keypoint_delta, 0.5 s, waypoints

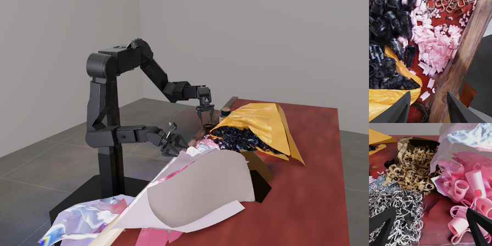R -8 721 1589, 86 38 -35, -37 0 -93, 100. L 125 715 1983, 9 89 -44, -99 5 -9, 50. Camera 819, 0 34 94, 100 0 0

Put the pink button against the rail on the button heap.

R500500500498500496502500504 L528506476466509566437524531
